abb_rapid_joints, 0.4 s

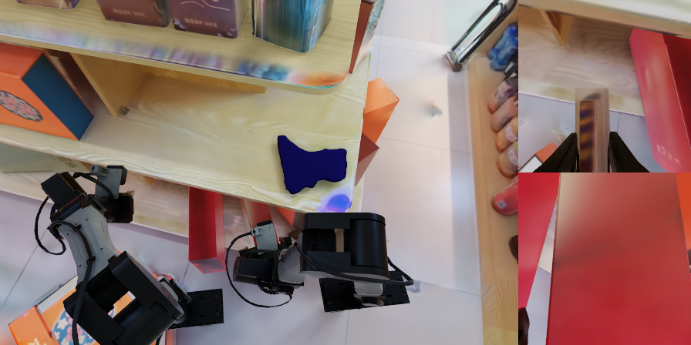R joints 78 107 27 7 38 61, 155 6 195, 65 11 -75, 18 -98 1, 97. L joints 38 72 45 -38 24 41, 261 350 354, 55 -8 -83, -13 -99 1, 21. Camera -89 25 1103, 47 -3 -88, -10 -100 -2
T_ROB_R: MoveAbsJ [78.2,106.8,27.3,6.9,38.0,61.5], vmax, fine, tool0;
T_ROB_R: g_MoveTo 97.0;
T_ROB_L: MoveAbsJ [38.3,72.2,44.8,-37.9,23.8,40.7], vmax, fine, tool0;
T_ROB_L: g_MoveTo 20.6;

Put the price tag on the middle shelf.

T_ROB_R: MoveAbsJ [78.2,106.9,27.3,6.9,38.0,61.5], vmax, fine, tool0;
T_ROB_R: g_MoveTo 98.2;
T_ROB_L: MoveAbsJ [26.7,69.7,52.8,-41.2,9.9,14.9], vmax, fine, tool0;
T_ROB_L: g_MoveTo 4.5;
